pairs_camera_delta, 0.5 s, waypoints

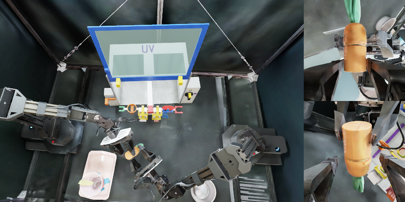R -76 226 824, -66 -72 22, 63 -69 -36, 61. L -96 231 788, 54 75 38, 82 -38 -42, 35. Camera 1000, 1 -39 -92

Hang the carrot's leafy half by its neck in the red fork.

R: position x=-2 y=+3 z=+1 rotation rx=-0.5 ry=-0.3 rz=-0.3 grip=-40 | L: position x=+0 y=+0 z=+0 grip=-35
